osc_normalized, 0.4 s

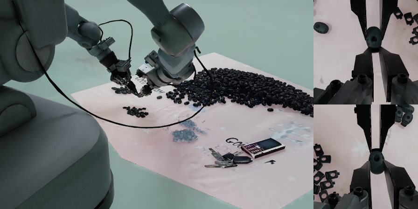R 505 -9 45, 24 68 -69, 96 -7 27, 14. L 506 15 47, 15 -61 -77, -96 10 -27, 8. Camera -604 -742 711, 76 45 -47, 51 -86 -1

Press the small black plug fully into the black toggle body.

[0.001, -0.002, -0.001, -0.001, 0.001, -0.002, 1.00, -0.003, -0.009, -0.003, -0.006, 0.000, -0.002, 0.53]
